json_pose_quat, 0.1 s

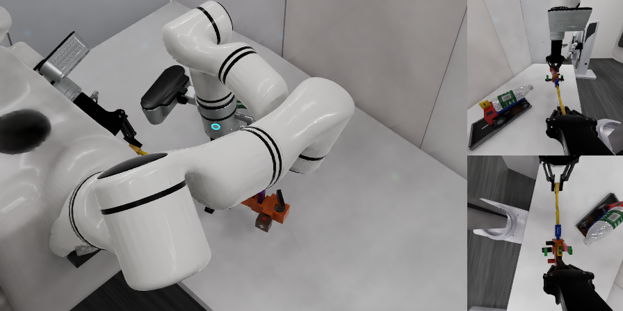R 298 -49 154, 10 -10 -99, 96 28 7, 8. L 239 156 127, 28 -80 -54, -96 -28 -7, 10. Camera -194 -531 1012, 47 46 -75, 70 -71 0
{"right": {"position": [0.298, -0.049, 0.154], "rotation": [0.072, 0.598, 0.798, -0.010], "gripper": 0.008}, "left": {"position": [0.239, 0.156, 0.127], "rotation": [0.262, 0.691, -0.538, 0.405], "gripper": 0.010}}

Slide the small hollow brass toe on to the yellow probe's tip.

{"right": {"gripper": 0.000}, "left": {"position": [0.239, 0.153, 0.127], "rotation": [0.262, 0.691, -0.539, 0.405], "gripper": 0.000}}
